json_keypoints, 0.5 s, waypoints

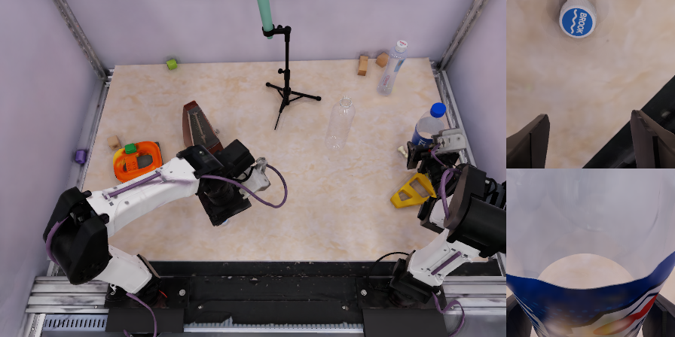R 364 -404 122, 100 8 -2, 8 -99 15, 61. L 177 135 107, 11 -9 -99, -88 -47 -6, 49. Camera -168 4 952, 48 4 -87, 1 -100 -4
{"right": {"points": [244.6, -413.8, 124.4, 360.7, -364.0, 115.4, 367.5, -443.9, 127.6]}, "left": {"points": [164.2, 145.4, 225.9, 147.2, 118.6, 105.2, 207.7, 150.8, 109.1]}}

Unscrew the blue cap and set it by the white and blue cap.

{"right": {"points": [232.8, -351.4, 134.7, 347.3, -311.1, 127.4, 354.3, -348.7, 140.7]}, "left": {"points": [157.4, 143.7, 284.6, 152.8, 106.8, 165.4, 217.5, 128.6, 176.2]}}
